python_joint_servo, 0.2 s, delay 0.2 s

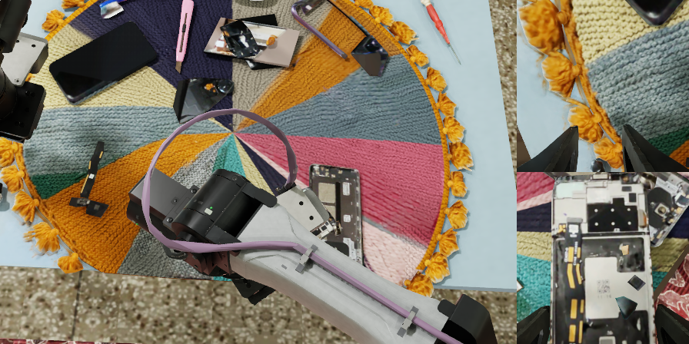R joints 51 102 91 -88 28 113, 244 -131 63, 28 -39 -88, -86 -51 -5, 70. L joints -18 117 117 -79 -1 -1, 411 179 63, 18 -5 -98, -28 -96 -1, 29. Camera -1 -1 861, 39 -15 -91, -6 -99 14
right.servo_j([0.894, 1.772, 1.596, -1.544, 0.482, 1.981])
right.gripper.move(0.070)
left.servo_j([-0.317, 2.049, 2.044, -1.380, -0.012, -0.024])
left.gripper.move(0.029)

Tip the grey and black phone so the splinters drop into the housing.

right.servo_j([0.886, 1.756, 1.593, -1.580, 0.480, 1.980])
right.gripper.move(0.059)
left.gripper.move(0.028)
